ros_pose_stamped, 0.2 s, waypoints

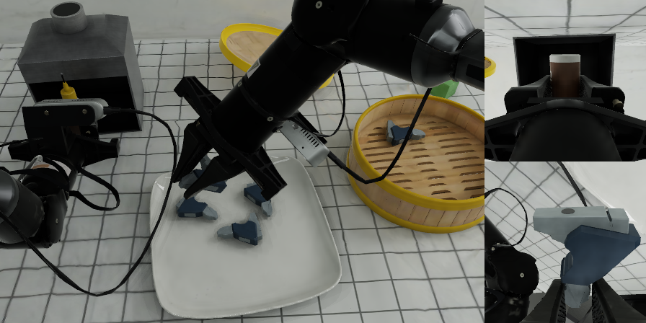R 309 119 161, -12 63 -76, -68 -61 -41, 15. L 507 304 67, 97 1 -22, -1 100 2, 35. Camera -4 67 527, 68 -1 -74, -3 -100 -1
right_pose: {position: {x: 0.3089, y: 0.1186, z: 0.1608}, orientation: {x: -0.881, y: 0.325, z: 0.175, w: 0.295}}
right_gripper: {position: 0.0152}
left_pose: {position: {x: 0.5070, y: 0.3042, z: 0.0670}, orientation: {x: 0.004, y: 0.782, z: 0.009, w: 0.623}}
left_gripper: {position: 0.0348}

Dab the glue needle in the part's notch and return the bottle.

right_pose: {position: {x: 0.2964, y: 0.1213, z: 0.1546}, orientation: {x: -0.886, y: 0.384, z: 0.117, w: 0.233}}
right_gripper: {position: 0.0000}
left_pose: {position: {x: 0.5093, y: 0.3040, z: 0.0460}, orientation: {x: 0.000, y: 0.783, z: 0.004, w: 0.622}}
left_gripper: {position: 0.0176}
